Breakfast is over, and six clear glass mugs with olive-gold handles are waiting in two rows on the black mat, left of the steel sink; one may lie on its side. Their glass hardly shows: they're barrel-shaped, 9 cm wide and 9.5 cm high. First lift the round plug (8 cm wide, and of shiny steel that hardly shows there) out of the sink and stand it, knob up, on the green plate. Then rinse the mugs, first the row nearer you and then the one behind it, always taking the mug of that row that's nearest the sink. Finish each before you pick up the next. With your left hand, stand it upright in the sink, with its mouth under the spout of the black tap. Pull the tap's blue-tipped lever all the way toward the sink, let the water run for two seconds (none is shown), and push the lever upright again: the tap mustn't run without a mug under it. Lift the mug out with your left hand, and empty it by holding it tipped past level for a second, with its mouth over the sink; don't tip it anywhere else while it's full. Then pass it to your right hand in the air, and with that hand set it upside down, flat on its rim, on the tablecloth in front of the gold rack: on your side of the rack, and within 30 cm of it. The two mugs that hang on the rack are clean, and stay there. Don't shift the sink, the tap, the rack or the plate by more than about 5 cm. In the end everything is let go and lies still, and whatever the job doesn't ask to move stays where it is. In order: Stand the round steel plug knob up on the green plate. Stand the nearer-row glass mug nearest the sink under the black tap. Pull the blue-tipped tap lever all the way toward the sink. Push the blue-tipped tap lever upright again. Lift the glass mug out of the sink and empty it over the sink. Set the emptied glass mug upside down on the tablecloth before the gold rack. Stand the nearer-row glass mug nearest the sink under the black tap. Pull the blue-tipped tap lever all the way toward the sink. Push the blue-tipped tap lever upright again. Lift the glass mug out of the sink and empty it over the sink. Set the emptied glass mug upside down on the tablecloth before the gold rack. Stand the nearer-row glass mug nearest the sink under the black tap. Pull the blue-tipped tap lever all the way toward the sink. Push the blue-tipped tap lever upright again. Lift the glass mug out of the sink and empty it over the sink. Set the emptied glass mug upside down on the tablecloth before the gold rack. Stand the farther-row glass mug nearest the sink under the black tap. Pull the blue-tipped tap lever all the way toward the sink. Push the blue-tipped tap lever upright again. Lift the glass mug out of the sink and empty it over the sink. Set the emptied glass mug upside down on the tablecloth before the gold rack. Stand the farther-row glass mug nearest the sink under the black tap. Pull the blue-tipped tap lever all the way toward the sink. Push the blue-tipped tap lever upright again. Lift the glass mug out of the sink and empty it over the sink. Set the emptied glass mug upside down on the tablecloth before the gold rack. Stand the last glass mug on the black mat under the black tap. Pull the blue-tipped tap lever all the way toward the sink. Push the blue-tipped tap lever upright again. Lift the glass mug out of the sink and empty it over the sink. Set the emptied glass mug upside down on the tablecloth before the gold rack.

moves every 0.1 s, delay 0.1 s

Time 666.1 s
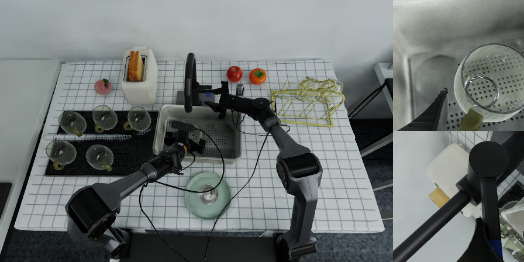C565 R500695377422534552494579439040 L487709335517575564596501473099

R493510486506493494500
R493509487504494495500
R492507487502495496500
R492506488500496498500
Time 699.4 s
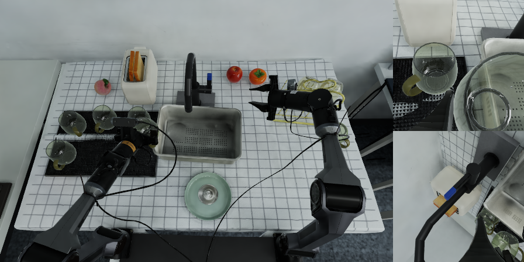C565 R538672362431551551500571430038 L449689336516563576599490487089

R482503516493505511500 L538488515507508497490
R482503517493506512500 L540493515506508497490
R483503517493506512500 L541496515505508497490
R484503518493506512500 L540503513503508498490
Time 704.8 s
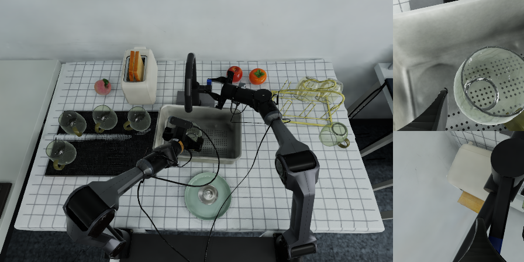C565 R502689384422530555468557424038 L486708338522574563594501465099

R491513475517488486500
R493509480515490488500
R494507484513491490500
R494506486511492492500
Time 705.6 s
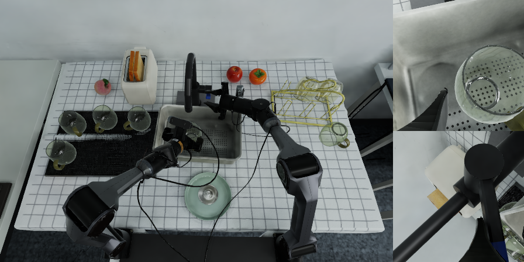C565 R501696377422535552494579438038 L485708338522574563594502465099

R494505488507493494500
R494503489506494495500
R494501490503495497500
R494501490502495498500
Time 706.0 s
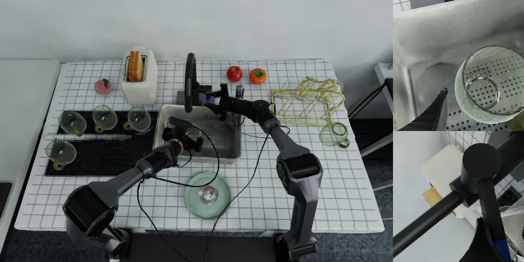C565 R501697376422536552499582443038 L485708338522574563594502465099

R494501490501496498500
R494501490501496498500
R494501490501496499500
R494501492501496499500
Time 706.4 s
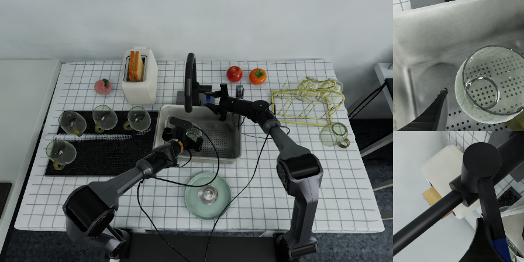C565 R501697375422536552500582443038 L485708338522574563594502465099

R495501493500496499500
R495502493499496500500
R495501494499497500500
R495501495
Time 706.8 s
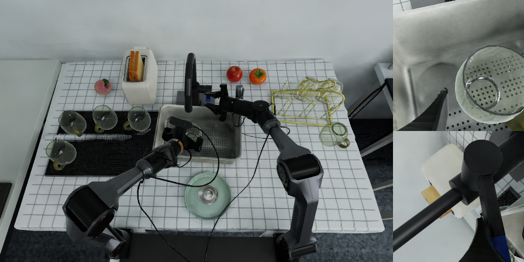C565 R500697375422536552501583444038 L485708338522574563594502465099

R496501495
R496501495
R496501496
R497502497
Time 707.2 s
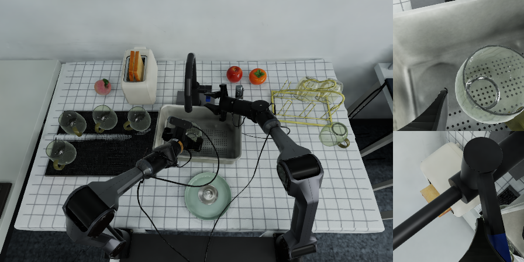C565 R500697374422536551502583444038 L485708338522575563594502465099

R497502497
R497502498
R497502498
R498502498
R498502498
R498502498
R497502498
R498501498
R499502499
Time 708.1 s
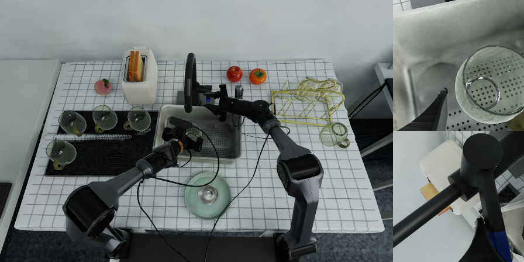C565 R500696374421536550502583444038 L485708338522575563594502465099

R500503500
R500503500
R500502500
R500502500
R500502500
R500502500
hold
hold
R500502500
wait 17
R499498503
R499495505
R499486512499501501500
R500478519498502503500
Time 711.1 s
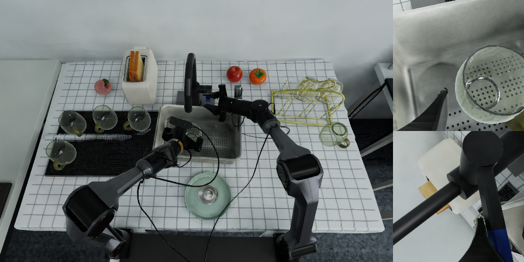C565 R498696373421537549503582443038 L485708338522575563594502465099

R505471526494506507500
R513464533491511511500
R519459539489516514500
R523458542488518516500
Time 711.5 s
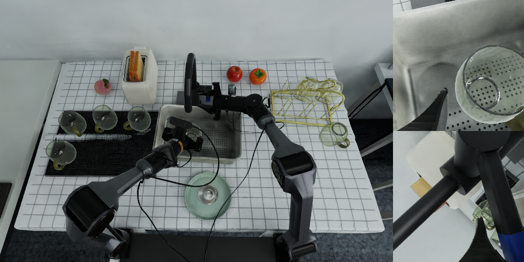C565 R493695374418538542501575434038 L485708338522575563594502465099

R527461543487519517500
R528463544487519517500
R530464546487519518500 L501503503
R532463548487520518500 L503506506
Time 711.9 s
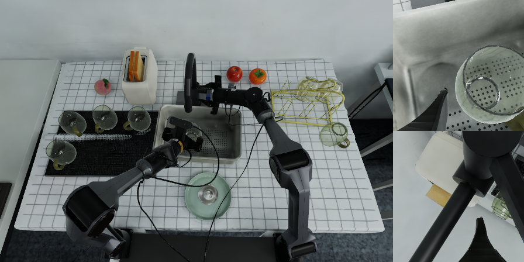C565 R492691379416535541485558420038 L485708338522575563594502465099

R534466547489520517500 L505511511
R535470545491519515500 L507514514
R536472542494517513500 L508514514
R535472537498515510500 L506509509
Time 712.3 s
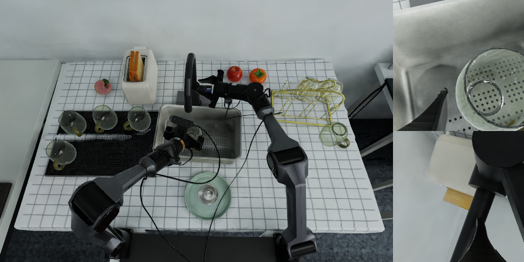C565 R493689385416532543471540413038 L486712341521575563594502466099

R535472534500514507500 L506508507
R534473532502514506500 L505507507
R534473532503514506500 L506508507
R534473532503513506500 L505508507
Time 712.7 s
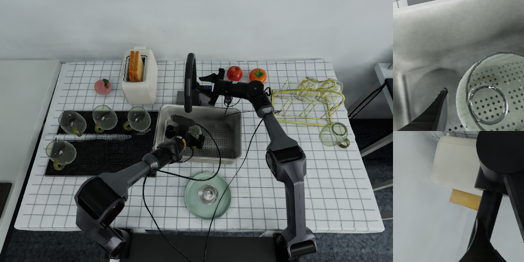C565 R493689387415531543467533412038 L487714343521575563594502466099

R534473532503513506500 L505506506
R534473531504513506500 L505506506
R534474529505513505500 L505506506
R534474528505512504500 L504505504
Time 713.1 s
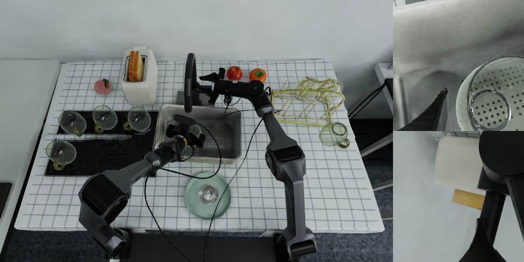C565 R494689388415531544465531411038 L487716345521575563594502466099

R534474528505512504500 L504503503
R534474528505512504500 L503502502
R530476525505511504500 L503501501
R520481518504508503500 L503501501
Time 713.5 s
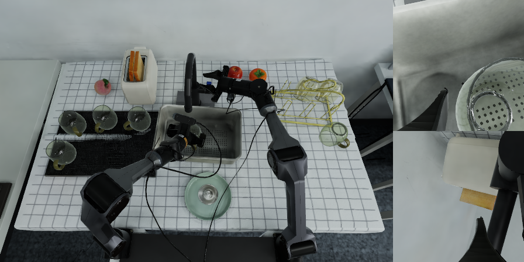C565 R498687391417529548461532414038 L488717346521575563594502466099

R511486510503505502500 L503502501
R507489506503503501500 L502501500
R505492504
R504493502
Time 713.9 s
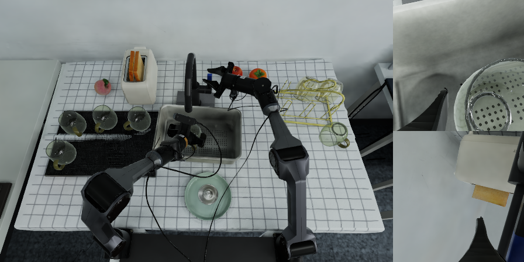C565 R501685394419526552456532416038 L488717346522575563594502465099

R503494501
R503495501
R503495501
R503495501
R503495501
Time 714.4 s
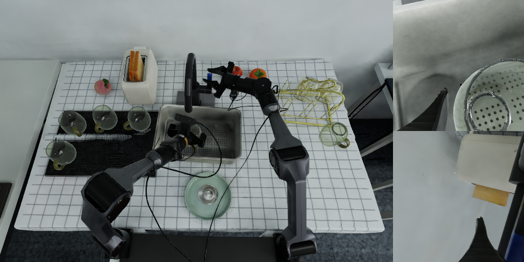C565 R501685394419526552456533416038 L488717346522575563594502465099

R502496502
R502498502
R502499502
R501499502
R501499502
R501499501
R501499501
R501500502
R501499501
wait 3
R501499501500501500527 L500500500500500500460
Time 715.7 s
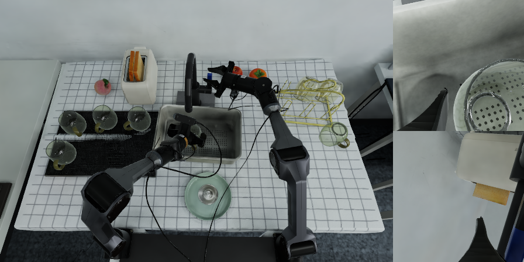C565 R502684394419526553456533416038 L488717346522575563594502465099

R501500501500501500527 L500500500500500500460
R497503497499499500513 L500500500500500500460
R492508493498497500500 L500500500500500500460
R491508494498497499500 L500500500500500500460
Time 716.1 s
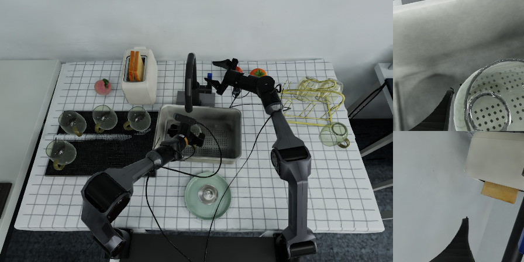C565 R504681396421524556453535419065 L488717346522575563594502465088

R492508494498497499500
R493507493498497499500 L500498500
R494506493498497499500 L501495501
R497505491498497499500 L502491500499499498490
R499505488498497499500 L503487500498498495490
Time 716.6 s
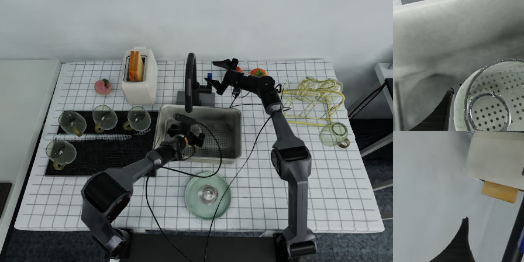C565 R505681396421524557453535419065 L488717346522575563594501465088

R503504485498497499500 L505483499496495491490
R504503483498496499500 L507480499495493488490
R506502479498496498500 L511479499493492484490
R507501475498496498500 L513478499493492482490
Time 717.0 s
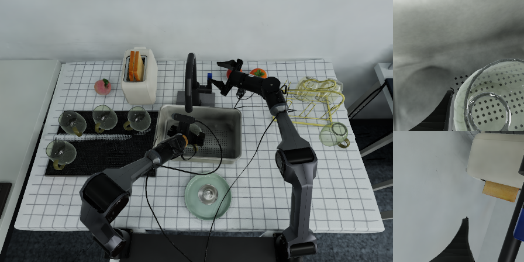C565 R509680394422525558451535420065 L489716344524578558595492471088

R509500471499496496500 L515478499492491481490
R509499468499495495500 L516478500491491480490
R509499465498495492500 L517478500491491480490
R508500463497495491500 L518478500490491479490
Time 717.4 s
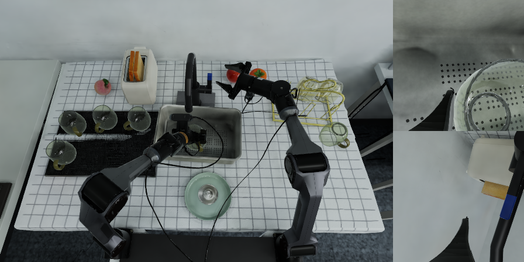C565 R516677388425528560451537421065 L492715343532581550595472484088

R507502460497495488535 L518477499490491479490
R507504457496495487535 L519477498489491479490
R506505456495495486520 L520476498488492480490
R506506455495496486500 L521474497487493480490
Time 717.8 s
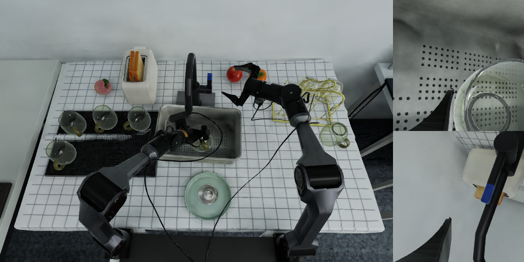C565 R522673377429537560456543421098 L496712341542581541588453501088

R506507455495496486500 L521473497487494479490
R506507455495496486500 L521474497486494479490
R505508454495496486500 L521475496486495479490
R504509454495497487500 L521474496485495479490
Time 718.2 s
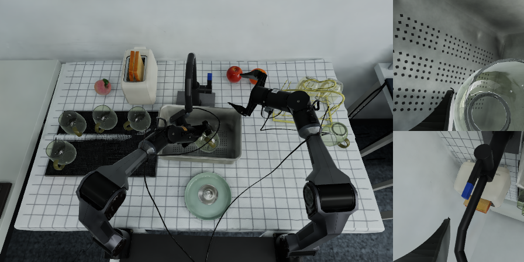C565 R527670365436547560461548421099 L501707340555578531577439518088

R503510453495497487500 L522474495485495479490
R503510453495497487500 L522473495485495479490
R503510454496496487500 L522473493485496479490
R503510455496496487500 L522472492484496479490
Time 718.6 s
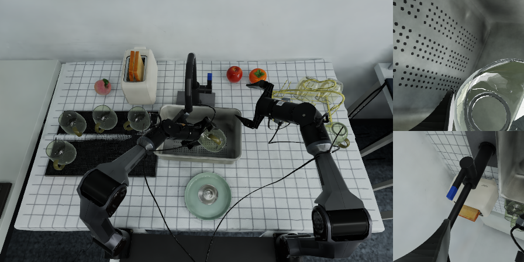C565 R531668352444556561466552422099 L505702339567571521563430535088

R503510454495496487500 L523471491483497479490
R503511453495497486500 L524470490483497478490
R504512453494497486500 L525469489482497478490
R506513453494497486500 L525468488482497478490
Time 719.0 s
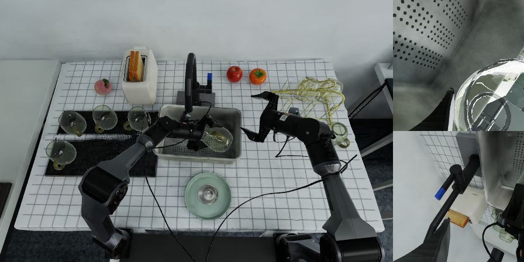C565 R535666340452562562473557422099 L510698337578561513547429552088

R507513455494497487500 L525467488482498479490
R506514459495497488500 L524467489484498480490
R504514468495497490500 L520470490488499483490
R503514473495498491500 L520470490489500484490
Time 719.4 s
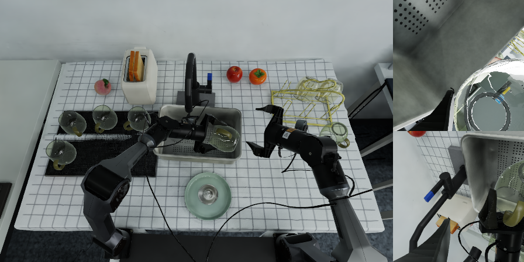C565 R537665328459566562478559423099 L514694335587549507532434568088

R503514476494498492500 L520470489489501485490
R503514478494498492500 L520471488489502485490
R501514481494497493500 L518473489492502487490
R501514484495497494500 L516473491494502488490
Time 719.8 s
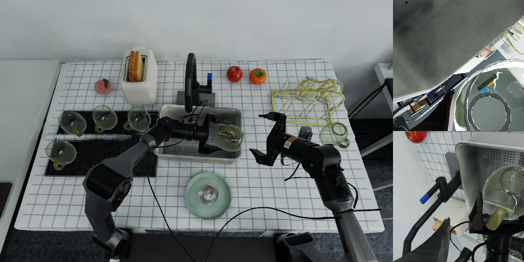C565 R539665322463569563481560423099 L518691334591541504524440576088

R501514485495497494500 L515473492495502489490
R501514485495498494500 L514474491494502489490
R500514485494498494500 L514473491494502488490
R500514486494498495500 L513473491495502489490
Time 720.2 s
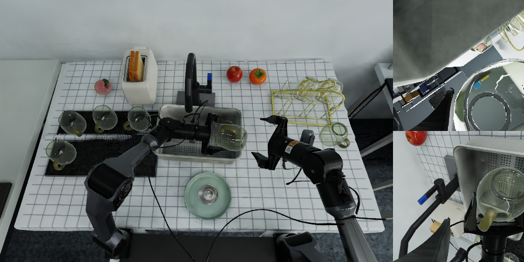C565 R540665319465569563482561423099 L520690333593537503520444580088

R501514487494497495500 L513474491496503489490
R500514489495497495500 L511477492497503491490
R499514491495497496500 L509478493499503492490
R498514492495497496500 L508479493500503493490
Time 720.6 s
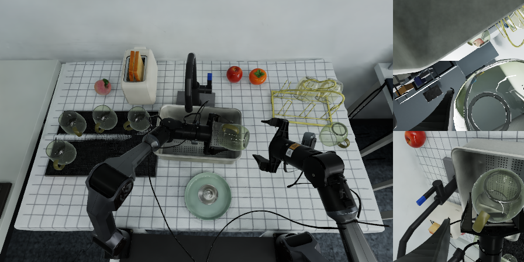C565 R541665317466570563483561423099 L521689332594533502517447583088

R498514493495497496500 L508479494500503493490
R498514493495497496500 L507479494500503493490
R498513493495497496500 L507479493500503493490
R498511494495498497500 L506482494501502495490
